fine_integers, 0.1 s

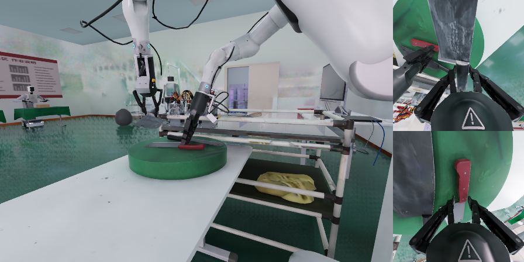R 424 71 94, 17 39 -91, -32 89 32, 39. L 528 169 228, 18 -23 -96, 76 65 -2, 38. Camera -98 709 306, 57 -80 -19, -82 -58 -2
42410,7111,9428,-4200,28266,5369,3948,52769,16940,22788,11895,26151,-2066,3833

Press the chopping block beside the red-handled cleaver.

42247,7658,8718,-4107,28275,5360,3522,52742,16930,22762,11886,26147,-2066,0
